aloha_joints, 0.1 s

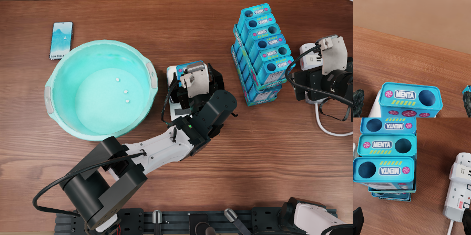R joints -12 75 70 -49 -18 -23, 343 -271 237, 60 18 -78, 28 -96 0, 88. L joints -51 104 54 21 -57 -32, 383 8 172, 95 16 -26, 21 -97 14, 88. Camera 25 43 903, 30 1 -95, -1 -100 -2
[-0.897, 1.814, 0.941, 0.369, -1.000, -0.558, 1.00, -0.201, 1.309, 1.222, -0.857, -0.307, -0.398, 0.99]

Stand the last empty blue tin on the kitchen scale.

done
